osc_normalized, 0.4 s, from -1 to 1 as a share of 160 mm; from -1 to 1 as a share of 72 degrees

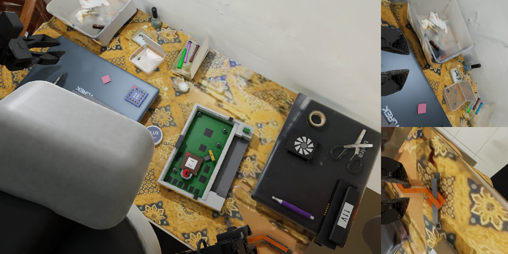R 209 -278 43, 36 -26 -90, 62 78 2, 23. L 311 464 118, 71 -13 -69, -35 -92 -19, 25. Camera 110 -155 977, 26 19 -95, 60 -80 0

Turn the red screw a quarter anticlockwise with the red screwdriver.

[0.000, 0.000, 0.000, 0.000, 0.000, 0.000, 0.48, -0.273, -0.046, -0.009, -0.082, -0.153, 0.121, 0.44]
